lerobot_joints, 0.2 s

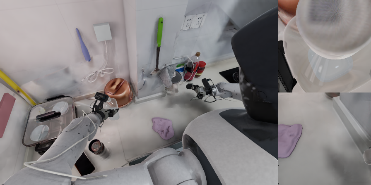R joints -45 -13 21 -100 -44 -39 -29, 387 -181 400, 33 94 -12, 94 -33 0, 120. L joints 98 24 -68 -107 5 -21 14, 434 366 431, 65 -50 -57, -61 -79 0, 92. Camera 18 320 1071, 58 -20 -79, -34 -94 -1
{"right_j1.pos": -44.9, "right_j2.pos": -13.0, "right_j3.pos": 21.3, "right_j4.pos": -99.8, "right_j5.pos": -43.7, "right_j6.pos": -38.6, "right_j7.pos": -28.7, "right_grip.pos": 100, "left_j1.pos": 97.9, "left_j2.pos": 24.1, "left_j3.pos": -67.6, "left_j4.pos": -107.2, "left_j5.pos": 4.7, "left_j6.pos": -20.9, "left_j7.pos": 13.9, "left_grip.pos": 76}

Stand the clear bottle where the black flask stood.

{"right_j1.pos": -45.4, "right_j2.pos": -9.4, "right_j3.pos": 21.3, "right_j4.pos": -101.9, "right_j5.pos": -41.4, "right_j6.pos": -36.6, "right_j7.pos": -27.6, "right_grip.pos": 100, "left_j1.pos": 99.2, "left_j2.pos": 22.4, "left_j3.pos": -68.5, "left_j4.pos": -103.9, "left_j5.pos": 1.3, "left_j6.pos": -19.1, "left_j7.pos": 12.1, "left_grip.pos": 43}
